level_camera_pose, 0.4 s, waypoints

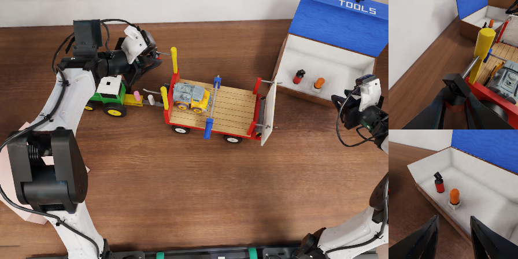R 408 795 407, -38 46 80, 90 0 43, 40. L -98 709 469, 77 47 42, 45 6 -89, 22. Camera 898, 0 93 36, 100 0 0
R602699352462546580590500543040 L475677367577547542545506411022

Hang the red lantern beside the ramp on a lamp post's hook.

R602699352462546580590501543040 L477679367577547543546506411018
